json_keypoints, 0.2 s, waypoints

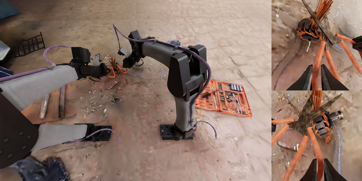R 435 74 106, 10 63 -77, 83 -48 -28, 9. L 387 183 113, 53 -38 -75, 1 -89 46, 11. Camera 57 -2 560, 37 -1 -93, -2 -100 0
{"right": {"points": [422.4, -1.1, 198.9, 422.4, 81.0, 110.2, 446.9, 66.8, 102.0]}, "left": {"points": [322.9, 229.2, 203.6, 387.2, 169.2, 120.5, 386.8, 197.1, 106.0]}}

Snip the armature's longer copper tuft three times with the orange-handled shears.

{"right": {"points": [396.0, 6.6, 202.6, 411.0, 81.5, 109.5, 425.4, 68.8, 103.8]}, "left": {"points": [307.5, 206.7, 203.9, 378.9, 166.8, 115.5, 375.1, 184.3, 106.8]}}
